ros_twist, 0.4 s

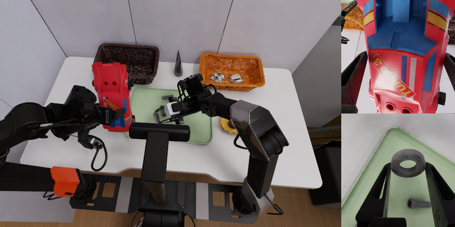R 251 34 125, -14 86 -49, 86 35 37, 40. L 206 180 244, 68 -29 -67, 22 96 -18, 90. Camera -109 -34 799, 49 3 -87, 8 -100 1

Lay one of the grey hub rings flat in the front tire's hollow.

right_twist: {linear: {x: -0.039, y: 0.043, z: 0.048}, angular: {x: 0.45, y: 0.50, z: -0.22}}
right_gripper: {position: 0.027}
left_twist: {linear: {x: 0.000, y: 0.000, z: 0.000}, angular: {x: 0.00, y: 0.00, z: 0.00}}
left_gripper: {position: 0.050}
